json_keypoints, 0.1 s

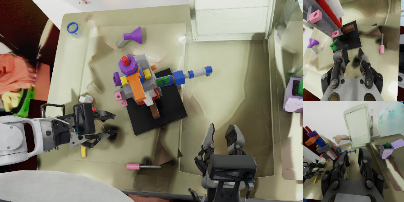R 266 -177 222, 100 8 -1, 7 -96 -28, 32. L 298 100 83, 34 -76 -55, -94 -24 -25, 26. Camera 105 -205 847, 31 25 -92, 11 -97 -23
{"right": {"points": [146.5, -186.1, 223.5, 264.3, -151.8, 229.2, 268.0, -201.7, 214.4]}, "left": {"points": [256.7, 190.9, 149.0, 276.6, 94.4, 76.8, 319.2, 105.2, 88.4]}}

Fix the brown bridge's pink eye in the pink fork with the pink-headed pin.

{"right": {"points": [140.8, -212.1, 232.5, 260.7, -186.3, 236.6, 260.6, -235.7, 219.8]}, "left": {"points": [248.4, 183.6, 151.8, 263.4, 90.7, 74.1, 306.4, 100.2, 84.2]}}
